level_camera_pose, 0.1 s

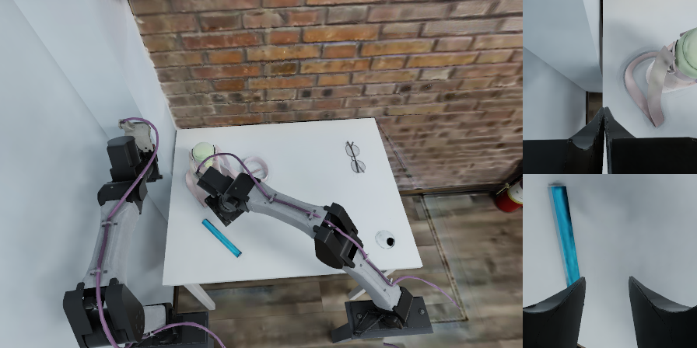R -108 919 397, -29 92 28, 72 1 69, 41. L -317 767 489, -6 56 83, 100 0 8, 0. Camera 1001, -1 86 51, 100 1 0
R473730349471592528572501569041 L421692372494556583600500508000

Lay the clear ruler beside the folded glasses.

R467732338472592527569500572042
